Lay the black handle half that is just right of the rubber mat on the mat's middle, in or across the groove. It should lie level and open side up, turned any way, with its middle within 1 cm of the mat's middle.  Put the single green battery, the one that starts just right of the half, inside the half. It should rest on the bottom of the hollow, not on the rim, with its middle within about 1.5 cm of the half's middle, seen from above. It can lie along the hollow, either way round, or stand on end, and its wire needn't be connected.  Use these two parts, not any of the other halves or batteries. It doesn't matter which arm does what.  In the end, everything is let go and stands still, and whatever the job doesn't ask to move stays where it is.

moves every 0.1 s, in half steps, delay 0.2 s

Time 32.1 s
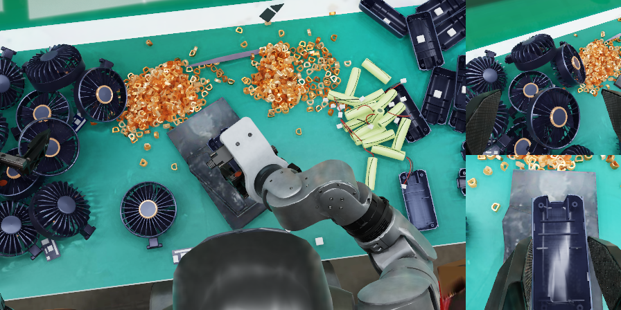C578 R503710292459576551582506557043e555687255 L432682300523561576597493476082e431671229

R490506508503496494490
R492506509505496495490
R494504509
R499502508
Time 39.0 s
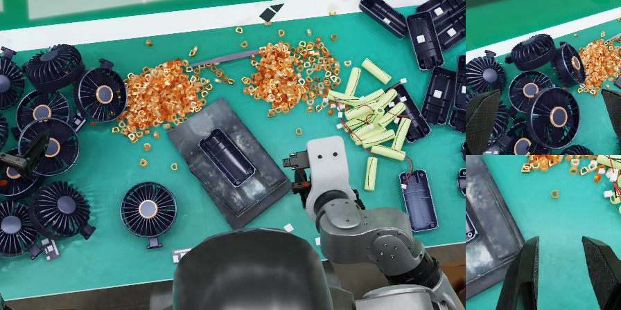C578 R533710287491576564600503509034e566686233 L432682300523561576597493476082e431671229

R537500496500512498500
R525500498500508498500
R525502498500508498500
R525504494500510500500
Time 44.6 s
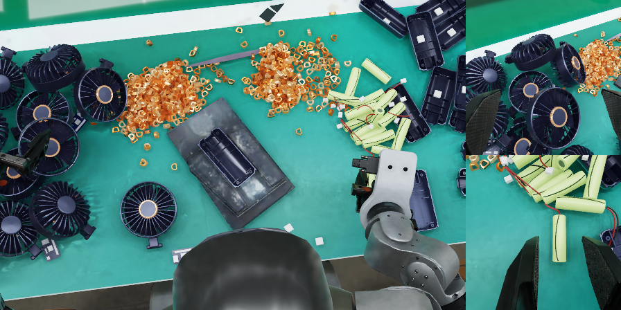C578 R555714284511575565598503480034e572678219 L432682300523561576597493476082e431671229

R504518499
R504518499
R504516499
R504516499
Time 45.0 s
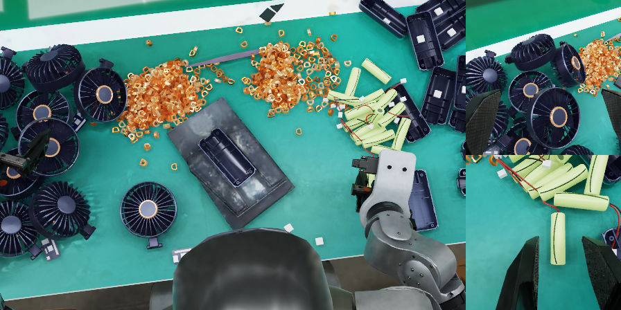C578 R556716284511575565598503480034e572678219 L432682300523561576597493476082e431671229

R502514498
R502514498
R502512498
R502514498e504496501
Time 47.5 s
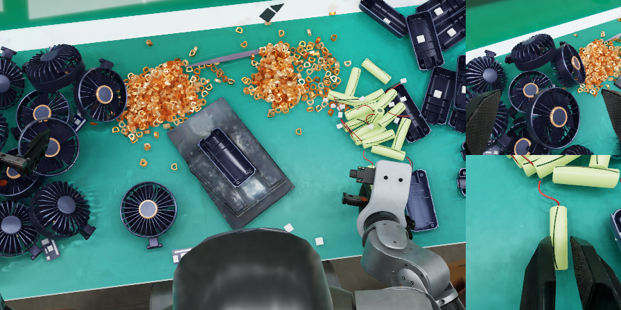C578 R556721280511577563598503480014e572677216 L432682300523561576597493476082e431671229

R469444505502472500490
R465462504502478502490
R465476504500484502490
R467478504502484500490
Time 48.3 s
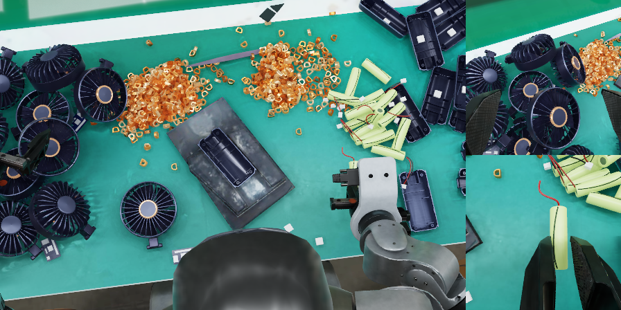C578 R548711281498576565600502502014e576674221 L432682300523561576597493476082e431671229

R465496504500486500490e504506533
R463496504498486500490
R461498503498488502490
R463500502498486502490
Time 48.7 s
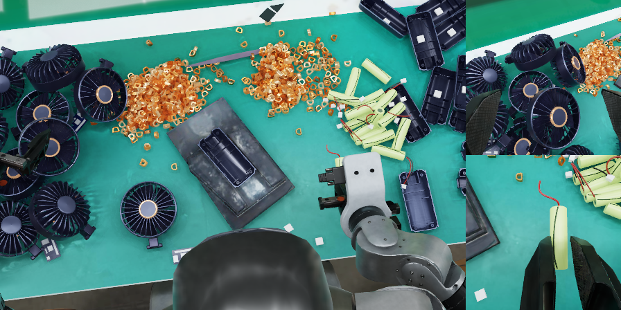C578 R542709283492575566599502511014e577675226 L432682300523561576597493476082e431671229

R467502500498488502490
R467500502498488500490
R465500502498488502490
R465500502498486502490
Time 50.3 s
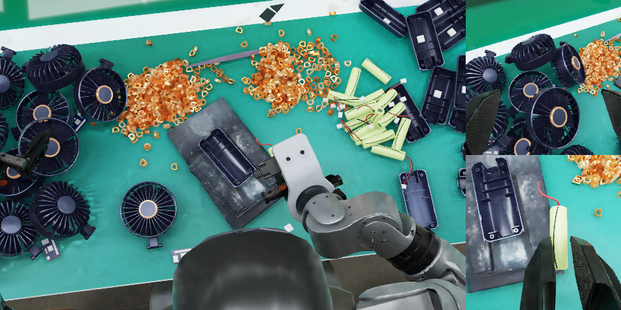C578 R519708288472575559591502540014e568683246 L432682300523561576597493476082e431671229

R467500502500486500490
R464498506500486502490
R469498505500488502490
R473498505500490500490
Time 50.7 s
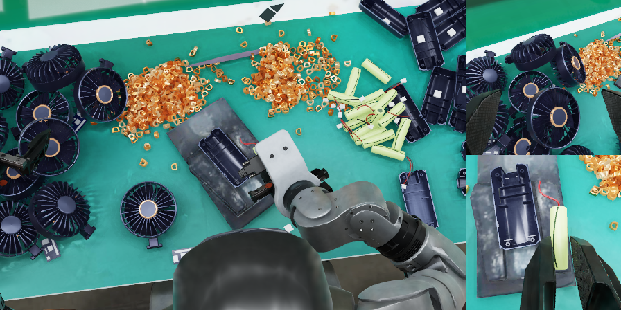C578 R515709289468576557589502546014e565684250 L432682300523561576597493476082e431671229

R473498503500490500490
R475498504500490500490
R477498504500490502490
R479496504500492502490
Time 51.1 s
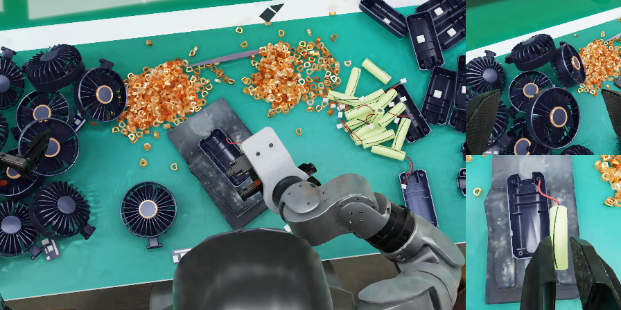C578 R511709290465576555586502552014e563684253 L432682300523561576597493476082e431671229

R483494505
R485496505502496500490
R483498503502494502490
R483498503502494502490
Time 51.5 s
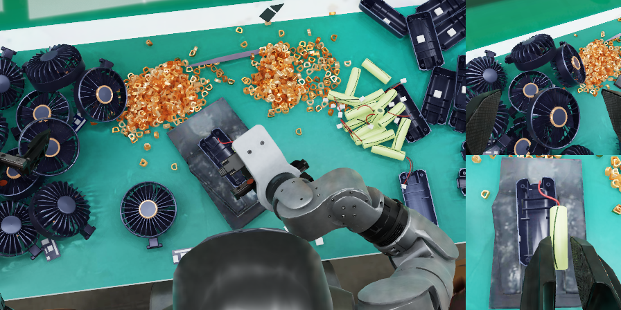C578 R508709290463576553584502555014e561684255 L432682300523561576597493476082e431671229

R485496505504494501490
R484494507
R484496507504496501490
R486496508502496500490
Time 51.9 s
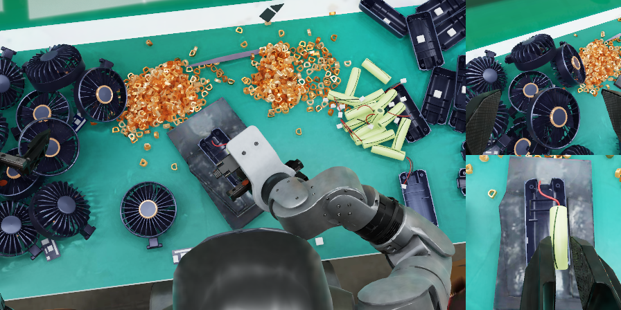C578 R506710290461577551582503557014e560684256 L432682300523561576597493476082e431671229

R486496508502494500490
R484496507502494502490
R485496505502494502490
R484496507
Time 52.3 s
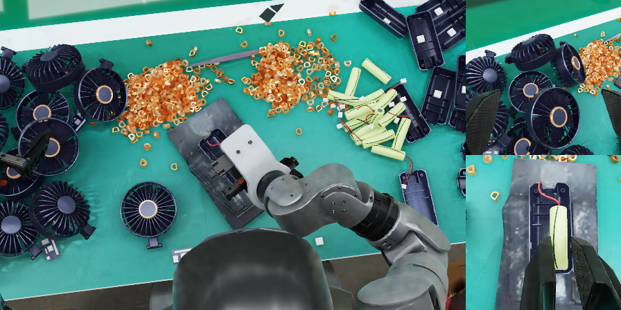C578 R504710290460577550580503560014e558684258 L432682300523561576597493476082e431671229

R484496507504496501490
R489494506
R493494507
R495492507
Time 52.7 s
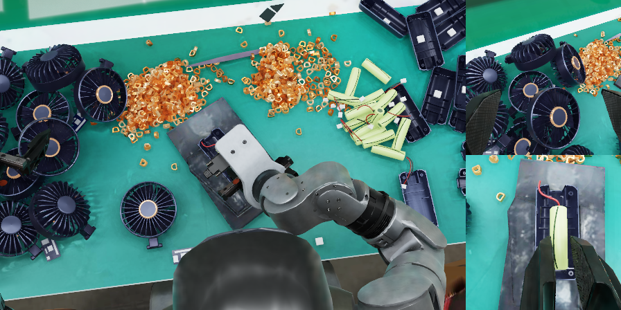C578 R503711290459577549579503561014e558684258 L432682300523561576597493476082e431671229

R495492507
R495492507
R495492507
R495492507
R495492507
R495492507
R495490507
R495490507
R497492508
R497492506
R495492505
R495490505
R495492505
R495492505
R495490505
R495490505
R495490505
R495492505
R495490507
R495490507
R495490505
R495492507
R495496507
R495500507
R495502507
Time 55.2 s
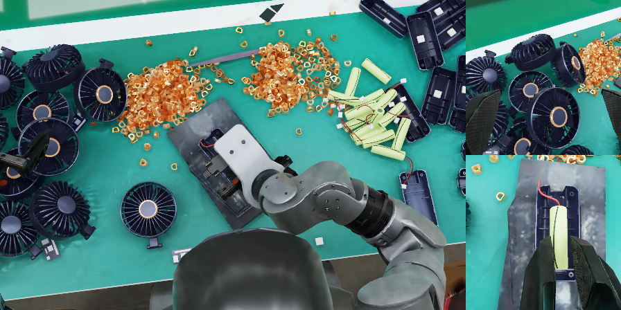C578 R502711290459577549578502562014e557684258 L432682300523561576597493476082e431671229

R495504505
R495504505504498503490
R497504506
R497502508
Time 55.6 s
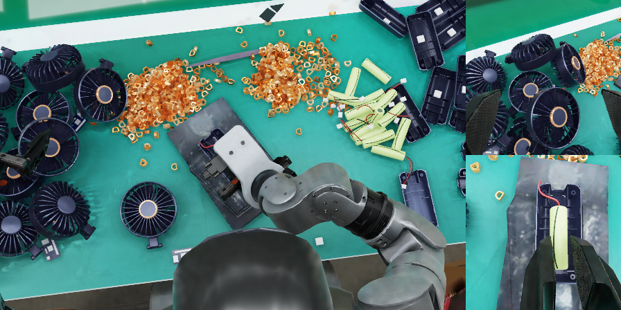C578 R502713290458577548578503562014e558685258 L432682300523561576597493476082e431671229

R499504508
R497504508
R499506508
R499506508
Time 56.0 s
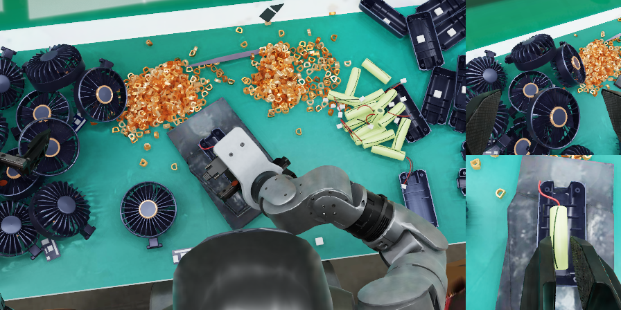C578 R502714290458577548578503563014e558685257 L432682300523561576597493476082e431671229

R499504508
R499500508
R497496508
R497494508
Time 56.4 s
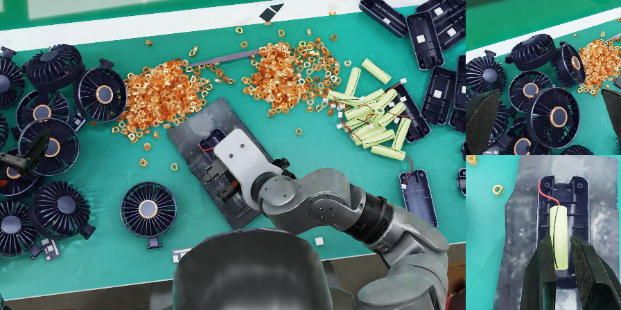C578 R502716290458577548578503563014e558685257 L432682300523561576597493476082e431671229

R497494506
R497492506
R497492508
R497492508
R497492508
R497492508
R497492508
R497492508
R497492508
R497492508
R497492508
R497494506
R497496504
R498496502
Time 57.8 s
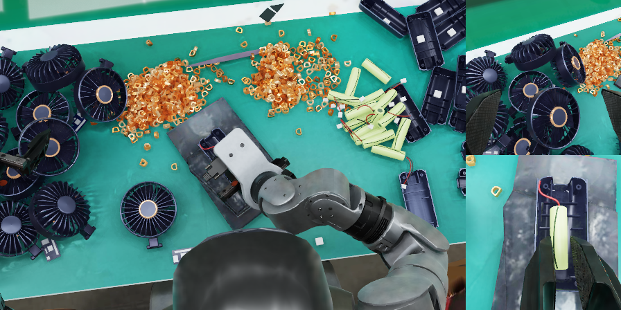C578 R502716291458576549578503563014e559685257 L432682300523561576597493476082e431671229

R498496502
R498496502
R498496502
R498496502
R498496502
hold
R500500498
R501504494
R503504494500500500514
R503504496
R502504498
R503504496498500498492
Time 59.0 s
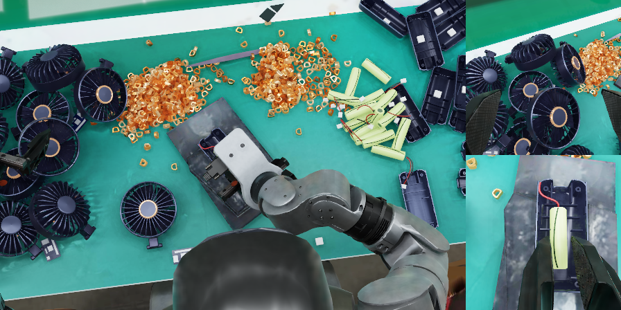C578 R502716291457576550578503563026e559685256 L432682300523561576597493476082e431671229

R503504496498500498492
R503504496498500500495
R502504498
R500504498
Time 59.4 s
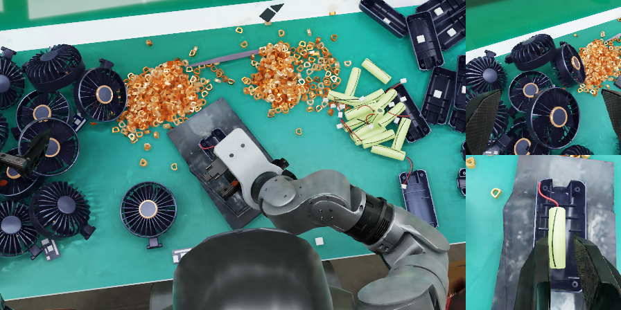C578 R502716291458576550578502563019e559685256 L432682300523561576597493476082e431671229

R502504498
R505490497
R507478495
R508458489
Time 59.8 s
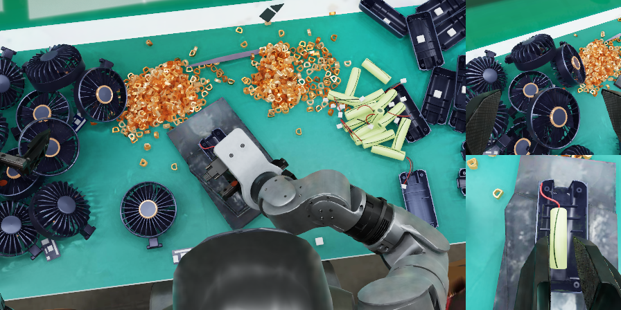C578 R502715291457575550578503562019e559685257 L432682300523561576597493476082e431671229

R507444485
R507436483498498500525
R507434483498498500525
R505458485496498501515
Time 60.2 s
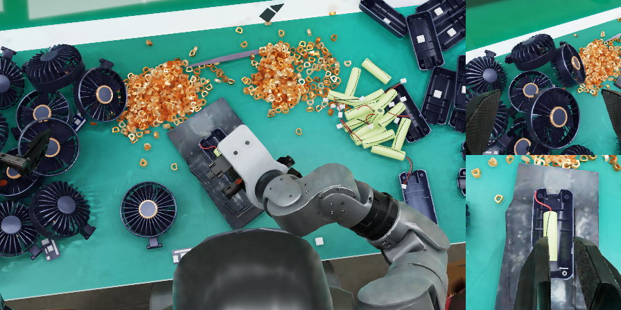C578 R504708290459575551579501562024e558684258 L432682300523561576597493476082e431671229

R504484489
R503502494
R503504496
R503504496
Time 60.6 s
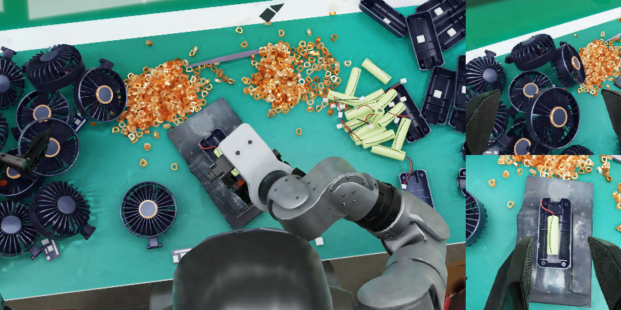C578 R504700289457575551578502563044e558682262 L432682300523561576597493476082e431671229

R503504496
R503504496
R503504496
R503504496
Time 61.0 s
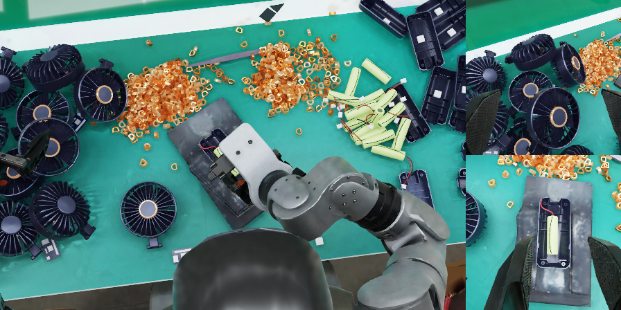C578 R504700289457575551578502563044e558682262 L432682300523561576597493476082e431671229

R503504496
R503504496
R503504496
R503504496
R502504498
R502504498
R502504498
R502504498
R502504498
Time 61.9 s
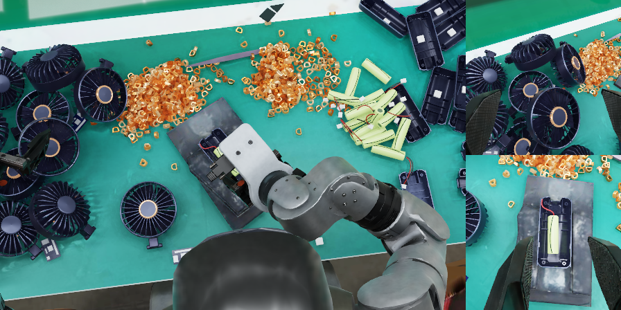C578 R504700289457575550578503563044e558682262 L432682300523561576597493476082e431671229

R502504498
R502504498
R502504498
hold
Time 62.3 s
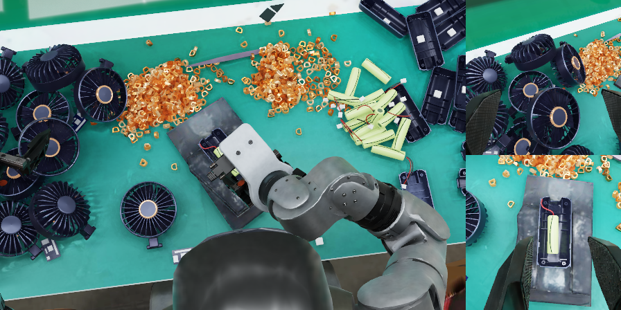C578 R504700289457575550578503563044e558682262 L432682300523561576597493476082e431671229

hold
hold
hold
hold
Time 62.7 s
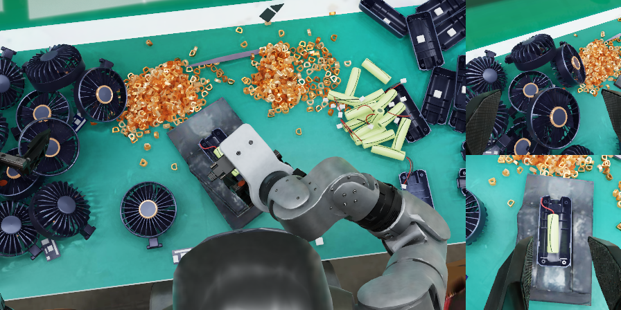C578 R504701288457575550578503562044e558682261 L432682300523561576597493476082e431671229

hold
hold
hold
hold
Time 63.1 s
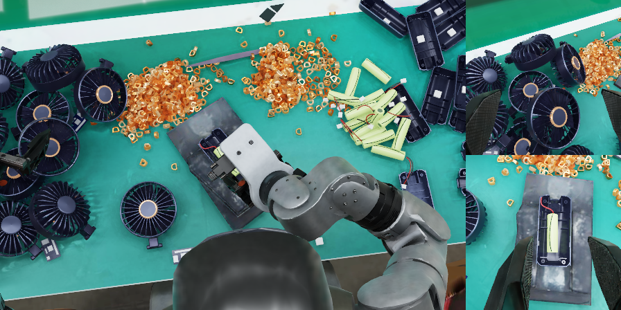C578 R504701288457575550578503562044e558682261 L432682300523561576597493476082e431671229

done
